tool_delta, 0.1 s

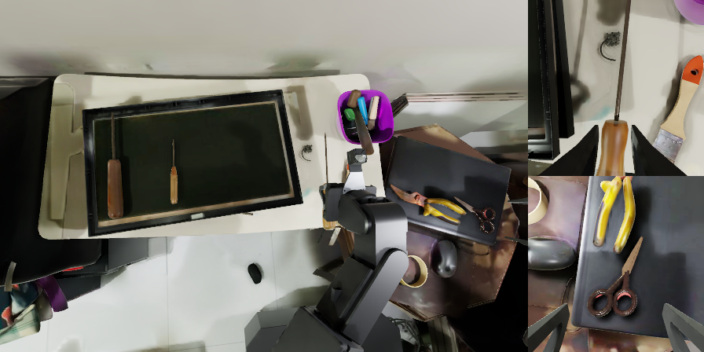R 677 626 24, -48 86 17, 16 -10 98, 86. L 200 584 86, -17 89 42, 98 15 8, 30. Camera 768, 9 98 19, 100 -10 0

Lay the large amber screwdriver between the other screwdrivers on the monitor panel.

R500500500500500500501 L506505489500502499489
